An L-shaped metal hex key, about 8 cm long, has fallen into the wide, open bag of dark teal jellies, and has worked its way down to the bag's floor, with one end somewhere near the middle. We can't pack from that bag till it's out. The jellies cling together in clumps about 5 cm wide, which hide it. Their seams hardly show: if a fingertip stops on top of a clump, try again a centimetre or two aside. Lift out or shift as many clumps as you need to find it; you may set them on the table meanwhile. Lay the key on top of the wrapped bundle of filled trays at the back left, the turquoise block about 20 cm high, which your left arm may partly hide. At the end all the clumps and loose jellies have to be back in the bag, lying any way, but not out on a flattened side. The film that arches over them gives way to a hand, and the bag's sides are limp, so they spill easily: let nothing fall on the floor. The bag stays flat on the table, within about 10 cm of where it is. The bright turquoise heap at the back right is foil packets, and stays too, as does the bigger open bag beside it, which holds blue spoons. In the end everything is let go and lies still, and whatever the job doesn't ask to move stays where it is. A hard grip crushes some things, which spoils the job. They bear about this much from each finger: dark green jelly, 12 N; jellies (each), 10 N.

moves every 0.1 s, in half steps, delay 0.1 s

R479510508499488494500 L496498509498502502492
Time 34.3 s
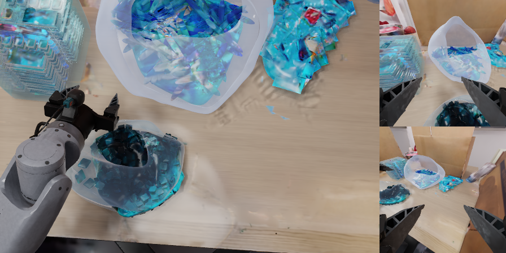C572 R590692283475556579595497532082e576665162 L449726342519558579597500477083e399710227

R456518516500478488500 L489494518496504503492
R415536532498458478500 L480488536493506505479
R386548542496442468500 L470484548492508510483e457460573
R368552547496434466494 L466476557492508510474e448446581
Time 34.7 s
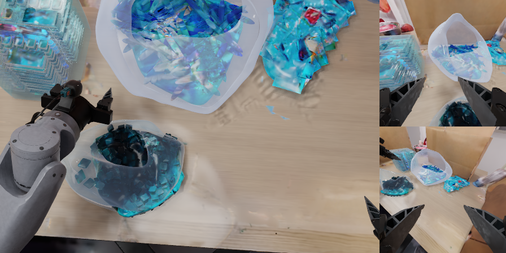C572 R577699288466562571582483555082e583663169 L446725347521563575596500472060e396706234

R366554547496434466494 L460478558490508514482
R366554546496434466494 L466478557492508512474
R364554544496432466500 L466478555492508510482
R366554544495432464500 L471484542494506509483e465432553
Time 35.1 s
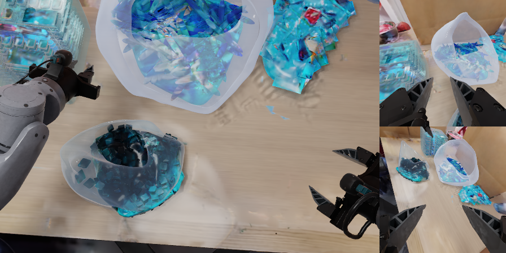C572 R552709298455573551544468584075e599657192 L440722358521570568594504466026e388696248

R368554545495432464500 L476486533496504509492e476446537
R368554545495432464495 L489494516
R368556543495432464495 L493496507
R368556543495432464495
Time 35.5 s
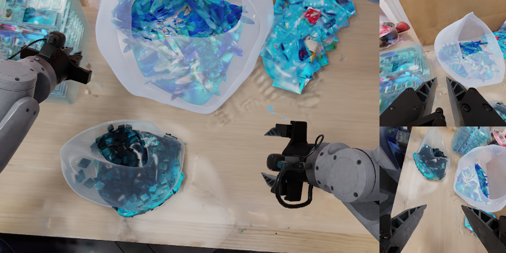C572 R528720308457586529494466594070e604650232 L437720362520572567593507464019e384687254

R368556543495434462500 Le480468504
R368556543497434462500 Le476460504
R368556543497432464500 L492500500
R370556543495432464495 L500500500
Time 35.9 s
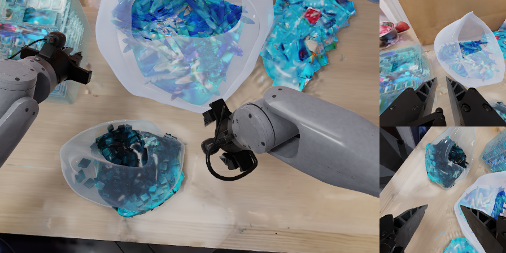C572 R504731317472596510446476581068e583645270 L437720362519572567593508464019e382684255

R370554543497434464495
R379554539499436464494 Le480460504
R392556532497436464500 Le479456506
R417574524498460476500 L490500500
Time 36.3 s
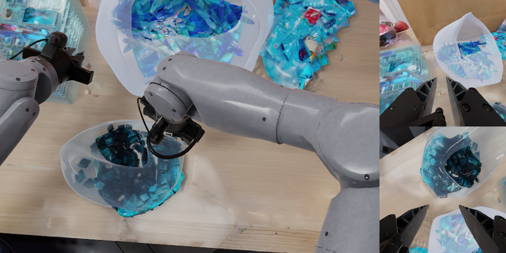C572 R483741326496600500412496547061e550648289 L437720362520572567593508464019e381681255

R436592516500484490500
R470582504499494496500
R489560496 Le489468504
R498530498 Le489470504
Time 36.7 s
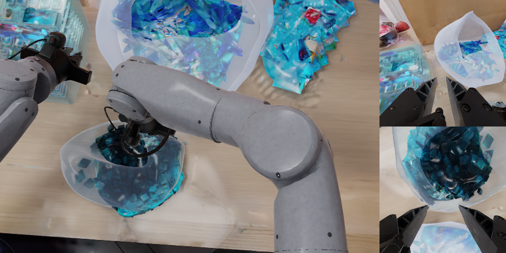C572 R475754329500600500409500541061e533656291 L438720362520572566593507464019e380679255

R500512498 L494498501
hold
hold
hold
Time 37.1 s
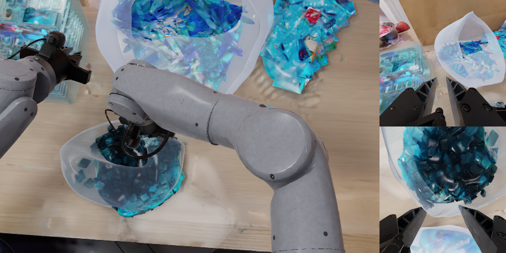C572 R474757328500600500409500541061e532658291 L437720362520572566593507464019e379676256

hold
hold
hold
hold
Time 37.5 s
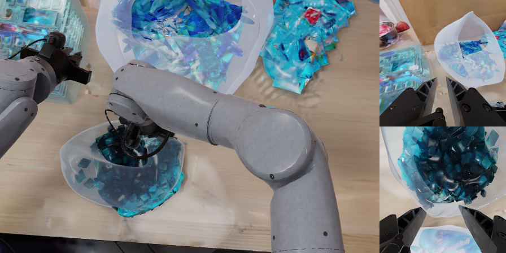C572 R474757328500600500409500541061e532658291 L437720362520572567593507464019e378676256

hold
R500502500
R500506498
R500508498
R500508498
R500506498
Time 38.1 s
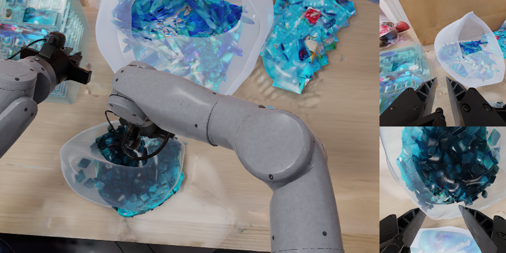C572 R474758328500600500409500541061e532658291 L437720362520572567593507464019e378676256

R500506498
R500506498
R498508500
R498508500
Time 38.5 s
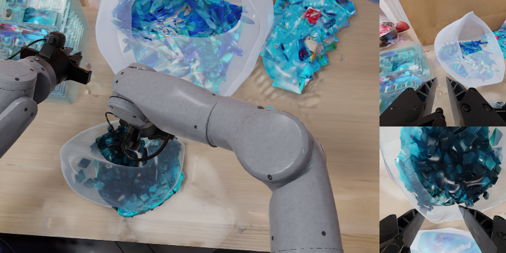C572 R474759328500600500409500541061e531659291 L437720362520572567593507464019e378676256

R500506498
R500506498
R500508500
R500508500
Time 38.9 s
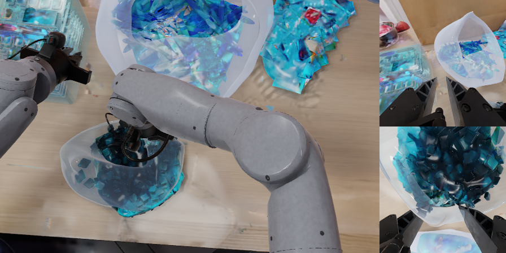C572 R474761328500600500409500541061e531660291 L437720362520572567593507464019e378676256

R500508500
R500506500
R500506500
R500506500
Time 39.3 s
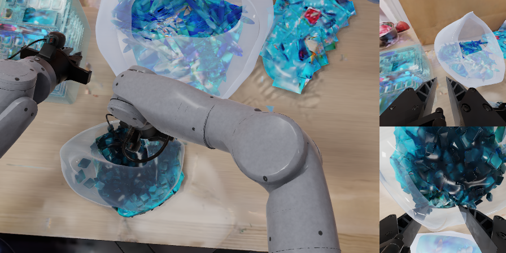C572 R474762328500600500409500541061e530661291 L437720362520572567593507464019e378676256

R500508500
R500508498
R500508498
R500508500
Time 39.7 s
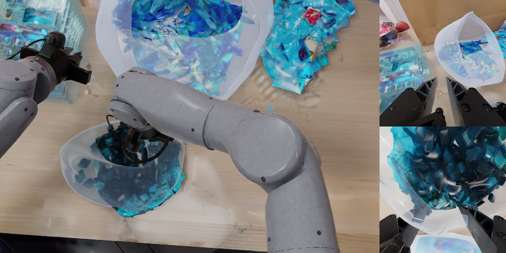C572 R474763328500600500409500541061e530662290 L437720362520572567593507464019e378676256

R500508500
R500508500
R500506498
R500506498
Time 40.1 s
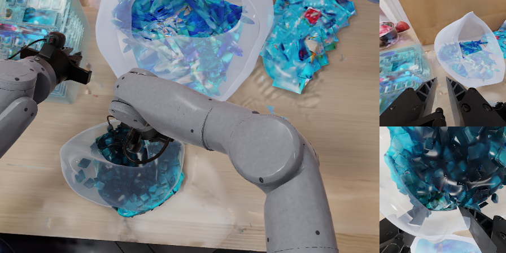C572 R474765328500600500409500541060e530662290 L437720362520572567593507464019e378676256

R500504498500500500495
R500504498500500500495
R500502500500500500495
R498500500500500500495
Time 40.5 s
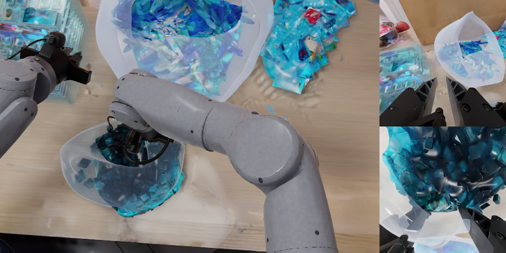C572 R474765328500600500409500541055e529663290 L437720362520572567593507464019e378676256

hold
hold
hold
hold
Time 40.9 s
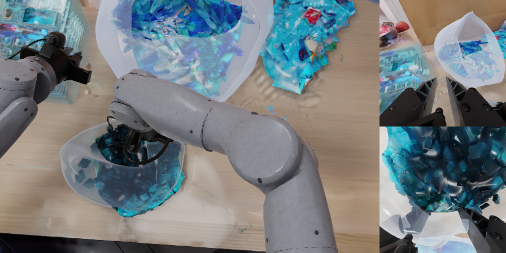C572 R474765328500600500409500541052e529663290 L437720362520572567593507464019e378676256

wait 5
R500500500500500500506
R500500500500500500506
hold
hold
hold
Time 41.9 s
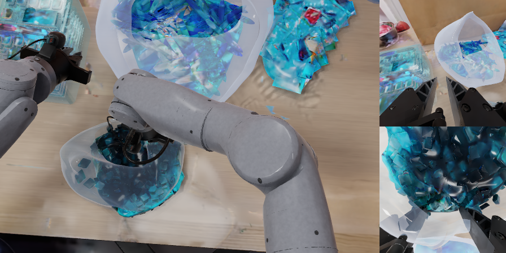C572 R474765328500600500409500541057e529663290 L437720362520572567593507464019e378676256

hold
R500500500500500500495
R500500500500500500495
R500500500500500500495
R500500500500500500495
hold
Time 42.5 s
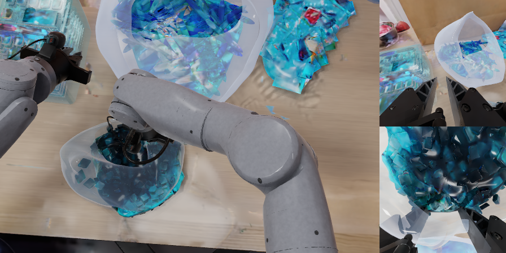C572 R474765328500600500409500541051e529663290 L437720362520572567593507464019e378676256

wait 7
R500492500
R500482500
R500456500
R503434504
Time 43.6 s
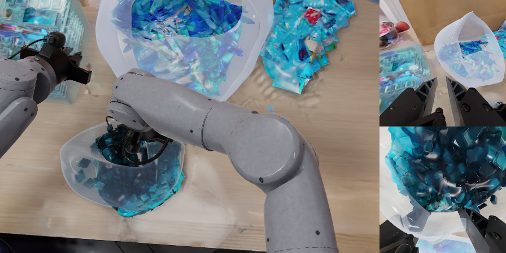C572 R474762327501600499409501540051e531660291 L437720362520572567593507464019e378675256

R507414505 L509506492497512505500e493476505
R513406504 L518510486494524509500e492468510
R548430493 L524516477491544518500
R582458481 L537524469488560523500
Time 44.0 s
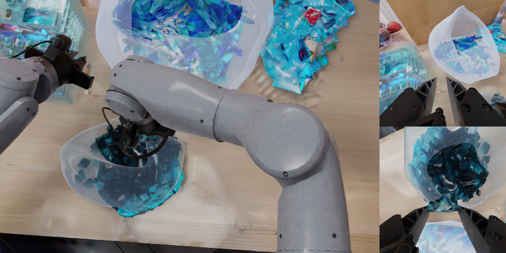C572 R477746326500600500408500540051e539651291 L442723358527576559584512446019e378671259

R611482471 L538528464484566525500
R620490469 L540526466484566525500
R624494469 L541522468487564527500
R624494467 L543524468487566527500
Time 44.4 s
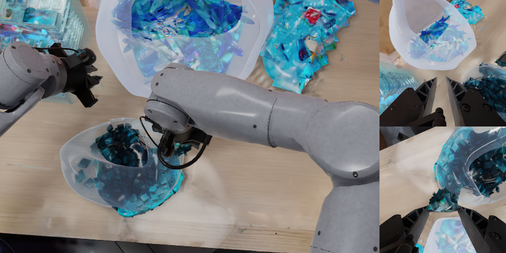C572 R495744320500600500408500540051e556645288 L449728351535586537551516416019e381666265

R624494465 L545524467486568525500
R622494465 L542526466486566525500
R594494472 L544526465487566527500
R568496481 L546526465487568527500
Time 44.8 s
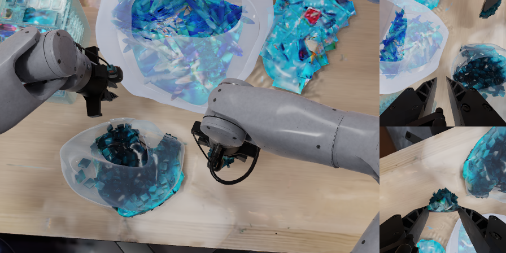C572 R521744312501600500408501540051e575641279 L458735342528596508496510401019e391660279

R531496492 L545526467487568527500
R512498498 L541528468485566527500
L539532470486562525500
L538538473488558523500
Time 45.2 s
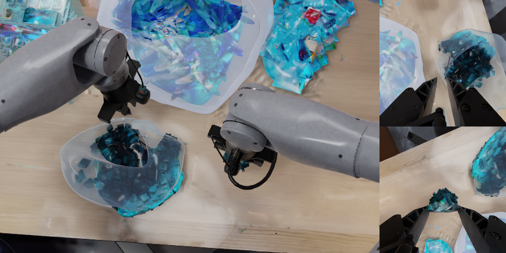C572 R525744311501600500409501541051e580640275 L466741335509599489449495414019e405659289

L534560473492532514500
L534578473499510504500e541518513
L518572476e523516506
L507552482
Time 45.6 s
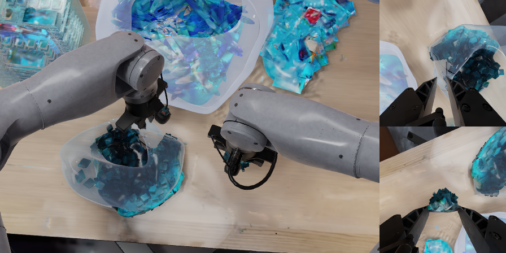C572 R525743311500600500409500541051e580640275 L472753330502599486437490423019e415661294

L503526493
L501510496
hold
hold
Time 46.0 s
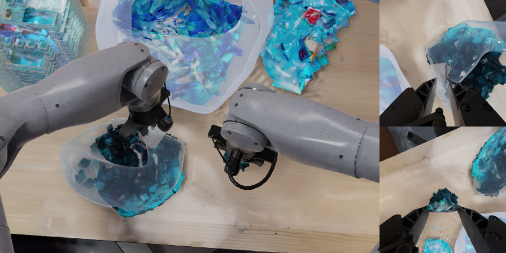C572 R525743311500600500409500541051e580640275 L473757329502599485438490423019e417662294

L500504498498498500494
L499508494498498502494
L500512490496498503500
L500512488
L498510490498500502500
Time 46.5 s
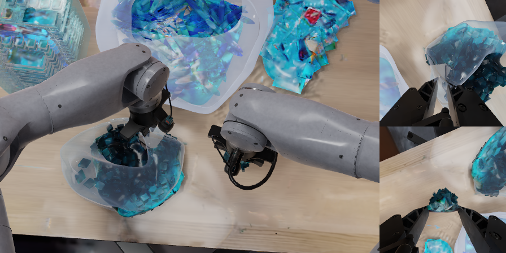C572 R525743311500600500409500541051e580640275 L473758328501599484439488422013e418663294

L500510492499500504500e511494504
L500512492497498505500e513494506
L499508494
L497508496
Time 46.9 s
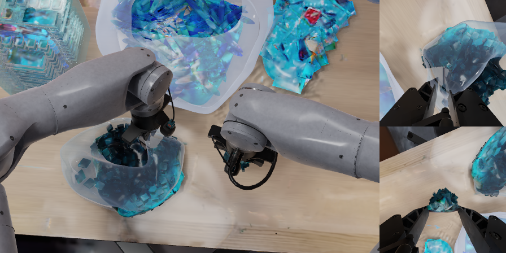C572 R525743311500600500409500541051e580640275 L473760326499598483440485422013e419663295

L499510494
L499512492498500502500
L499512492
L499514494
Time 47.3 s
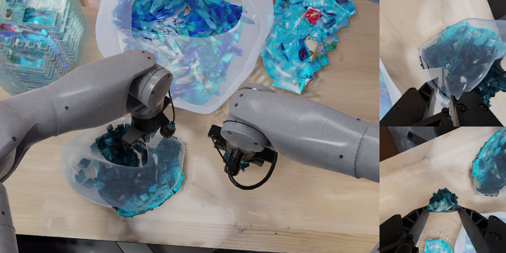C572 R525743311500600500409500541051e580640275 L472762326498598482440485421013e420664295

L499514496
L499514496e507498503
L499514496e507496503
L498512498
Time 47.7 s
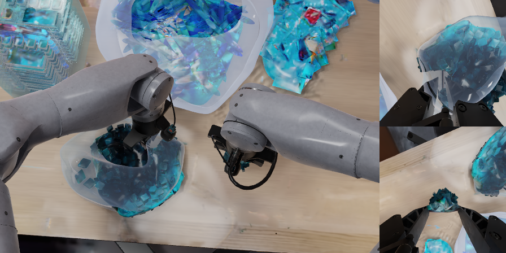C572 R525743311500600500409500541051e580640275 L472765325498598482440484421013e421664295

L500512498
L499514496
L499514494
L499514494
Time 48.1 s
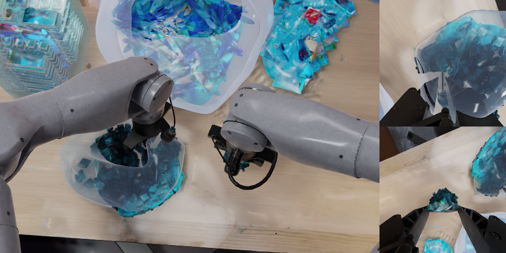C572 R525743311500600500409500541051e580640275 L472767324498598482440484421013e421665295

L499514496
L497514496
L499512496
L499512496
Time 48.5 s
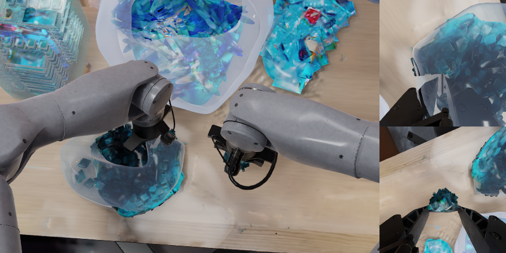C572 R525743311500600500409500541051e580640275 L472770324498598482440484421013e422666295

L500512498
L500512498
L499510496
L499510496
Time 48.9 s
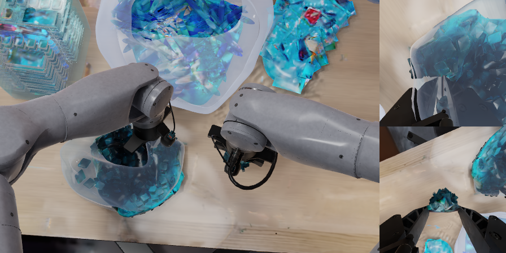C572 R525743311500600500409500541051e580640275 L472772323498598482440484421013e422667294

L500510498
L499512496
L500500500
hold
